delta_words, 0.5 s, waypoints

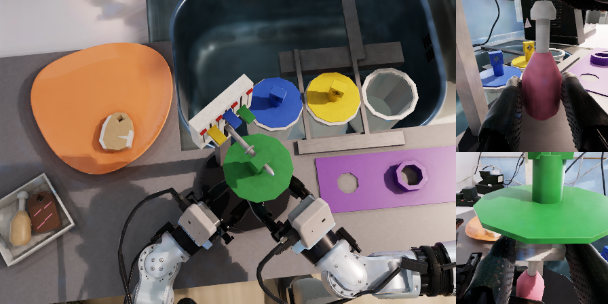R 43 655 137, -67 0 74, 74 0 67, 38. L 26 726 142, 74 -7 67, 67 5 -74, 30. Camera 803, 0 97 26, 100 0 0

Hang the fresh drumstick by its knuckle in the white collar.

R right 0 close 18 L right 8 up 22 near 3 tipaway 1 cw 1 tipright 1 close 11
